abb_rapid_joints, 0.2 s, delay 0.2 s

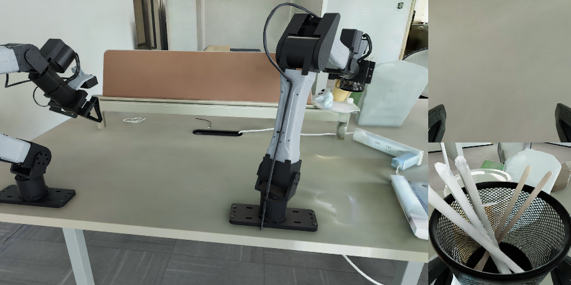R joints -30 102 76 11 -3 -1, 486 -576 263, 87 -43 -26, -45 -90 0, 83. L joints -18 40 43 -56 0 0, 198 248 168, 58 -18 -79, -30 -96 0, 98. Camera -596 -260 454, 91 14 -40, 15 -99 0
T_ROB_R: MoveAbsJ [-29.8,101.6,76.2,10.5,-3.2,-0.7], vmax, fine, tool0;
T_ROB_R: g_MoveTo 83.4;
T_ROB_L: MoveAbsJ [-17.7,40.0,43.1,-55.5,-0.3,-0.2], vmax, fine, tool0;
T_ROB_L: g_MoveTo 97.7;

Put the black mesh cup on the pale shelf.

T_ROB_R: MoveAbsJ [-29.9,98.3,68.6,14.6,-3.3,-0.7], vmax, fine, tool0;
T_ROB_R: g_MoveTo 78.8;
T_ROB_L: g_MoveTo 98.2;
